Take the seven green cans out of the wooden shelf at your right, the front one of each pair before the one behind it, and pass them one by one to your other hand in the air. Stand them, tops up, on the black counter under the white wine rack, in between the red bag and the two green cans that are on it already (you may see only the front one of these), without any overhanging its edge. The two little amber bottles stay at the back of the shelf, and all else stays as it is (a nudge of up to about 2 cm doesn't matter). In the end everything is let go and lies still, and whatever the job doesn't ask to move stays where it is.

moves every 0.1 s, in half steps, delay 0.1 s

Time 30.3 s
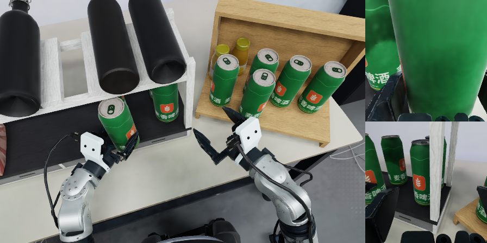C560 R516619319438504578578501562085e562643254 L465634321542506591591496458066e451646239

R563526526494530497500e513500480 L439466529512474504490
R563526522494532499500e514502478 L435466528512472504490
R568526521494534499500 L433466530514470504490
R558524515494528499500 L437462527513472506490
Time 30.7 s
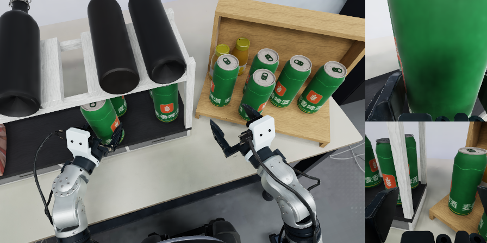C560 R527620323454503589589501546085e564643251 L453633326526507596597496474066e451645241

R558524515494528499500 L435462530513472506490
R565526514494532499500 L434462534513472506490
R561526514494532499500 L436462534513472506490
R555526511492528497500 L445464538511476506490
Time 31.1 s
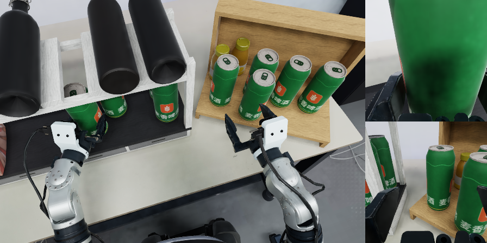C560 R537621326470502595595502530085e564644249 L441633331508506599600497492066e450643245

R547524509492524497500 L459466540511482506490
R543526507492522497500 L465464541513486508490
R536528506492520499500 L472464534513488508490
R528526502492514499500 L482464525511492508490
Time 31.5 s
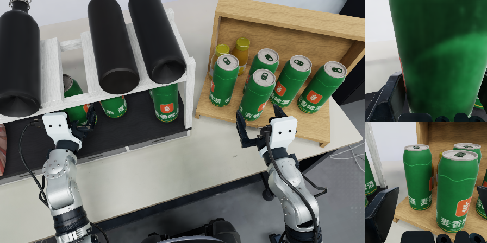C560 R544622327483502599599501517085e563645248 L434633337497507600600497503066e450641250

R522524501492510497500 L490460525513496508490
R520522501492510497500 L496458526513498508490
R520522501492510497500 L498456526513500508490
R518522501492510497500 L500456524513500508490
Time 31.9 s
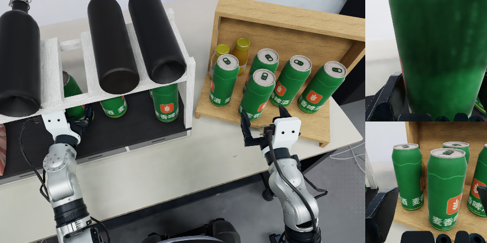C560 R548622328489502599599501511085e563645248 L431634340493507599600497507066e451638253

R516522502492508497500 L501456522513500508490
R516524502492508499500 L503454523515500510490
R514522502492506499500 L503454521515502510490
R510520500494504499500 L506452515515502510490
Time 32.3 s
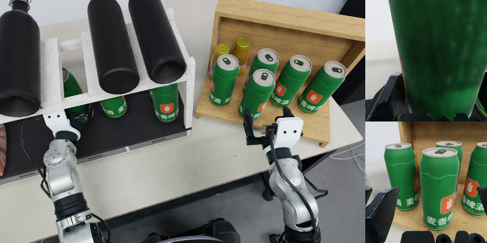C560 R550623328493502600600501507085e563645248 L430634343492507599600496508066e451637255

R506520499492504497500 L508452511513502508490
R504520499492502497500 L511450510513502508490
R502520498492502497500 L511450510513502508490
R500520498492500499500 L511448510515504510490
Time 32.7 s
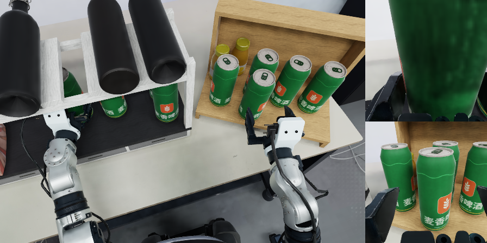C560 R551623328494502600600501506085e562645248 L429635343492508599600497509066e451636256

R500518498492500497500 L511448510515504510490
R500518498492500499500 L511448510515504508490
R500520498492500499500 L509448509515504508490
R500518498494500499500 L509448509515502508490
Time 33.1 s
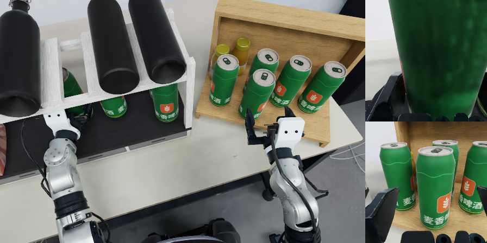C560 R551623328495503600600501505085e562645248 L429635343492508599600497509066e451636256

R498518500494500497500 L509448509515502510490
R498518500494500499500 L509448509515502510490
R500520498492500497500 L511448510515504508490
R500520498492500497500 L511448510515504508490
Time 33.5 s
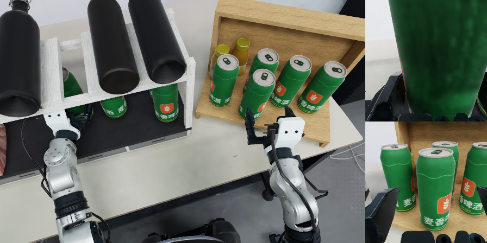C560 R551623328494502600600502506085e562645248 L429635343492508599600497508066e451636256

R500520498492500497500 L509448509515502508490
R502520498492500497500 L509448509515502510490
R502520498492500499500 L509448509515502510490
R502520498492500497500 L509448509515502508490
R500520498492500499500 L511448510515504508490
R500522498492500499500 L511448510515504508490
R500522498492500499500 L509448509513502508490
R500522498492500499500 L509448509513502510490
R500520500492500499500 L509448509515502510490
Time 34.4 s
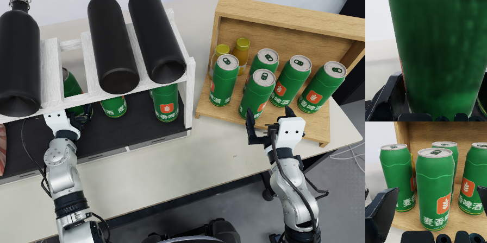C560 R551623328495502600600502505085e562645248 L429635343492508599600497509066e451636256

R500520500492500497500 L509448509515504510490
R500518500492500497500 L511446510515504508490
R498516500494500497500 L509450507513502508490
R500514498494500497500 L511450508513502508490
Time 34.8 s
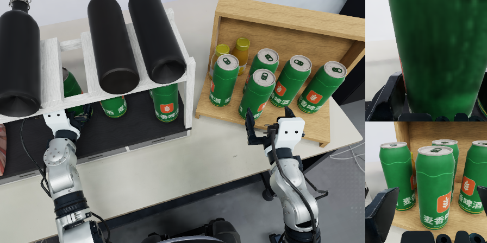C560 R551624328495503600600501505085e562645247 L429635343492508599600497509066e450636256

R500514498 L511448510515502508490
R500512498 L509452509515502508490
R500512500 L511454510513504508490
R500512500 L511452508513504508490
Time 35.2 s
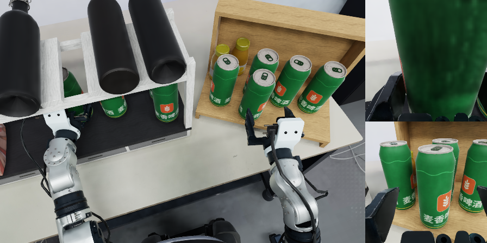C560 R551624328495503600600501505085e562645247 L429635343492508599600497509066e450636256

R500512500 L509450507513502510490
R500512500 L509450509515502510490
R500512500 L509450509515502510490
R500510498 L509452509515504508490
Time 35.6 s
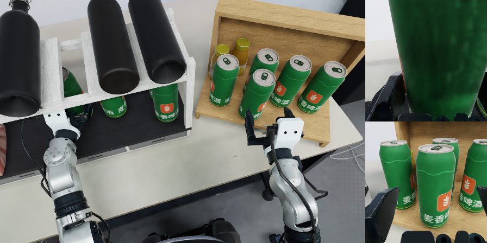C560 R551624328494504600600501505085e562645247 L429635343492508599600497509066e450636256

R502508498 L511452508513504508490
R502504500 L511452508513504508490
L509450507513502510490
L509450507513502510490
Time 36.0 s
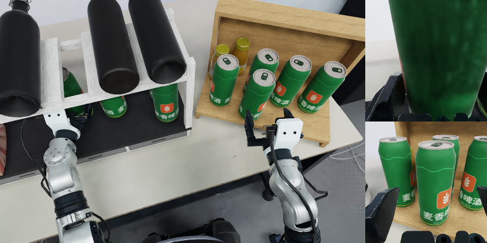C560 R551625328495505600600501505085e563645247 L429635343492508599600497509066e450636256

L509452509513502508490
L509452509515504508490
L509454509513502508490
L509450507515502508490
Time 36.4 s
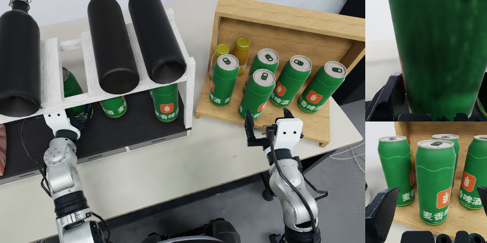C560 R551625328495505600600500505085e563645247 L429635343492508599600497509066e451636256

L509448507515502510490
L509450507515504510490
L509452507513502508490
L509454507513502508490
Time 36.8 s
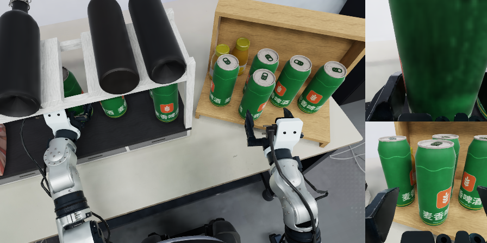C560 R551625328495505600600500505085e563645247 L429634343492507599600497509066e451636256

R499500520 L511462508511502510490
R500500540 L511472506511504510490
R499502561 L513476506511504510490
R497506568 L513478506511504510490
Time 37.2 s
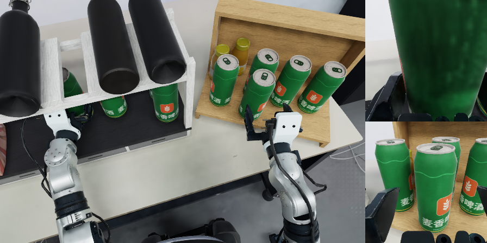C560 R551625333495505600600501505085e562644251 L429636343492508599600497509066e451636256

R497508568 L515476508511504510490
R498508564 L515476508511504510490
R500508553 L515476508509504507490
R499506544 L515480506509504507490
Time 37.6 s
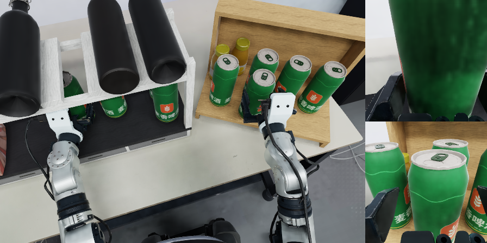C560 R551625345495505600600501505085e560641259 L430638343492508599600498508066e451637255

R497502532 L515486506507504507490
R496498526 L515492506505506509490
R498496514500500500467 L515492506503506507514
R497496506502500500467 L513490506501504506514
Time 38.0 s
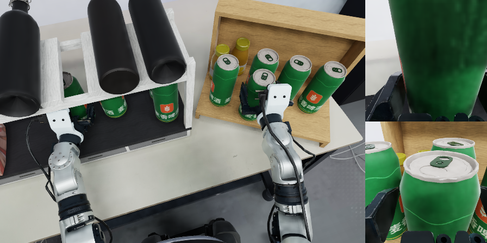C560 R551626350495506600600501505079e559639263 L430638343492506600600499508067e451637255

R496494501502500500479 L513490506501504506510
R498494502502500500487 L511492506501502506500
R498496502502500500487 L511490506501502504500
R498494502502500500487 L511490506
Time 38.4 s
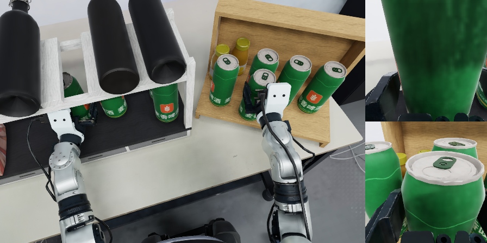C560 R550626351494506600600501506065e559639264 L431638343493506600600499507078e451638254

R497464504510500500490 L512490488501504504500
R495434505516500501490 L515488468501504504500
R495432503518500501490 L517486472503504505500
R490422488520496501490 L524476461504510503500
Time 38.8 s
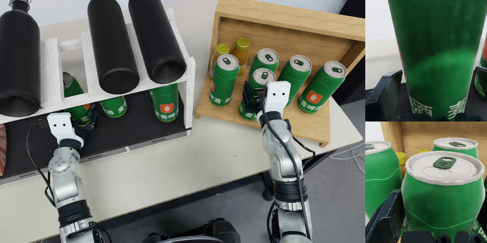C560 R550626351495508600600500505065e559639265 L431639339493507600600501507078e451640251

R486418473518494501490 L531480446504514501500
R484424473516494502490 L528480448504514501500
R463444464512484502490 L538474451504520501500
R444458455510476502490 L549478449504526501500
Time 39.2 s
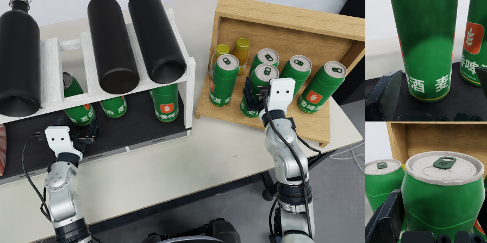C560 R549619348493505600600499507065e560638265 L434638330499506600600500501078e451645243

R439460452512474502490 L551482447502528500500
R431460453512470504490 L554480456504530501507
R427466452512468504490 L553482458502530500507
R426470454510468504490 L550488463502528500500
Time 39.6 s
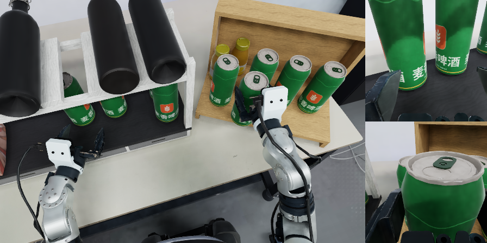C560 R540618340479506598598499521065e561639262 L442636321514506599599500486083e449646236

R424470456510468504490 L553488462502530500500
R418472455509466506490 L555490462500530500500
R424474456509468506490 L550490463500528500500
R424476456507468505490 L553492462500528500500
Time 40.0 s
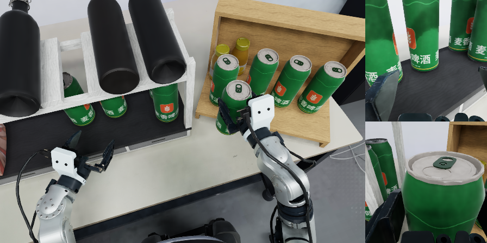C560 R528618333462506592592499538065e560640261 L450635315531506595595500469085e448647230

R422474455507468505490 L555492460500530500500
R424476458507468505490 L553494462500528500500
R420474457507466505490 L555494462500530500500
R420472455507466505490 L557496460500532500500
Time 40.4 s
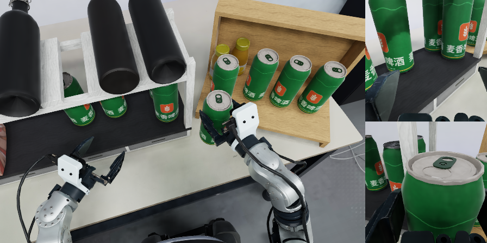C560 R516618326447507585585500553065e559641261 L458634308546505589589500454085e447646227

R424472458507468505490 L555496462498530500500
R422474457507468505490 L552496464498528500500
R420474457507466507490 L552498464498526500500
R421474459507468507490 L548500467498524500500
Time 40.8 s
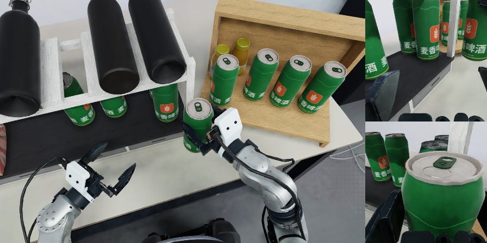C560 R504618320433508574574500567065e557641263 L467632302560505580580499440085e446646224

R429474462507470507490 L539500472498520500500
R440474468507476507490 L530500478498516500500
R447474474507478509490 L525502482498512500500
R455472477507482509490 L521502485498510500500
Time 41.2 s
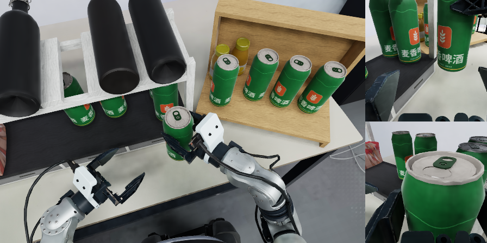C560 R494618314423509563563500578065e554640266 L472632298568505573573499432085e446646223

R466472483507486509490 L516504488498508500500
R472472485507488509490 L509504493
R476474488507490509490 L507504497
R476472488507490509490 L505504497
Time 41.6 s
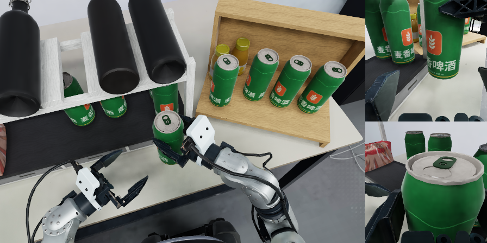C560 R489618312418509557557501582065e552640267 L474632296571505571571499429085e446646223

R476470488507490509490 L505504497
R478470488507492509490 L504504499
R478470488507490509490 L504502499
R481472491507492509490 L502502498
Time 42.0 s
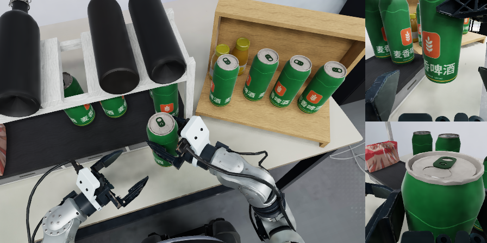C560 R486618310416509553554501584065e551640267 L475632296571506570570499429085e446646223

R487472494507496509490
R493472495507498509490
R494470497509498509490
R494470497509498509490
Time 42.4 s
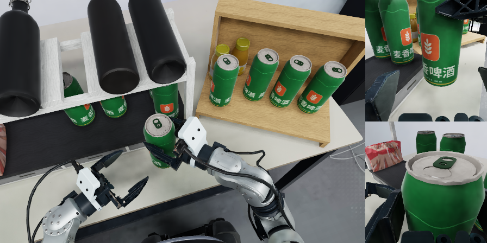C560 R485618310415509552552501585065e550639268 L475632296571506570570499429085e446646223

R494470497509498509490
R494470497507498509490
R494472497507498509490
R494472497507498509490
R494472497507498509490 L519506507
R494472497507498509490 L536510516
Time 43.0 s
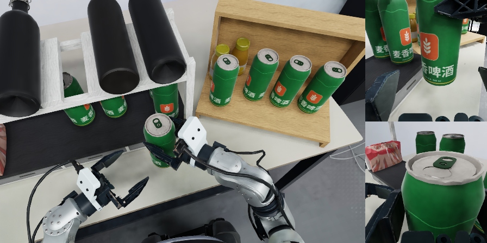C560 R485618310415509552552501585065e550639268 L475632296571506570570498428085e446646223

R494472497507498509490 L550510532
R496476497507498509490 L554510541
R498484498503498507490 L551508547
R498490498 L547510546
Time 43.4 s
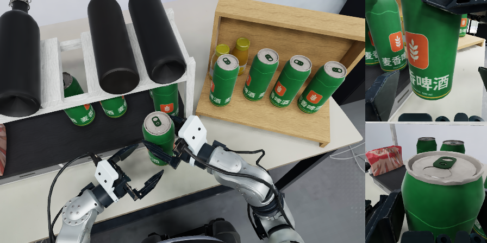C560 R484615310414505551552501586065e550639268 L484633301572504569569498428085e449647228

R498496498 L538510540
L533510534
L522506526
L517502519
